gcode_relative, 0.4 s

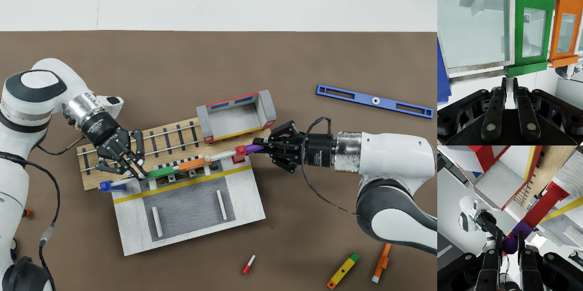R 562 -90 166, 14 91 -39, -73 -17 -66, 19. L 492 181 191, -73 -68 2, 68 -73 0, 12. Camera 454 15 873, 15 -1 -99, 0 -100 1

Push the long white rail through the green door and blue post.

T1 G91 G1 X0.0 Y0.0 Z0.0 A0.2 B0.1 C-0.1 S0.0
T2 G91 G1 X-0.5 Y0.2 Z0.8 A-0.3 B0.2 C-1.3 S26.4
